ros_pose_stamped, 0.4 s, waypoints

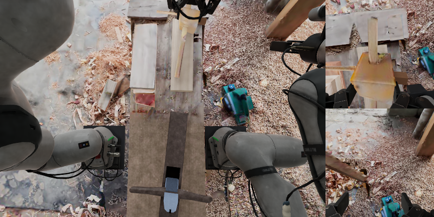R 350 -401 658, 50 -1 -87, -2 -100 0, 89. L 419 -75 700, -3 -3 -100, -16 -99 4, 64. Camera 88 9 1175, 9 -1 -100, 0 -100 1
right_pose: {position: {x: 0.3503, y: -0.4010, z: 0.6579}, orientation: {x: 0.966, y: -0.011, z: 0.260, w: 0.003}}
right_gripper: {position: 0.0892}
left_pose: {position: {x: 0.4194, y: -0.0749, z: 0.6997}, orientation: {x: 0.996, y: -0.083, z: -0.014, w: 0.017}}
left_gripper: {position: 0.0635}

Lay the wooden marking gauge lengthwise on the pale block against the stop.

left_pose: {position: {x: 0.4196, y: -0.0750, z: 0.6998}, orientation: {x: 0.996, y: -0.084, z: -0.013, w: 0.017}}
left_gripper: {position: 0.0889}
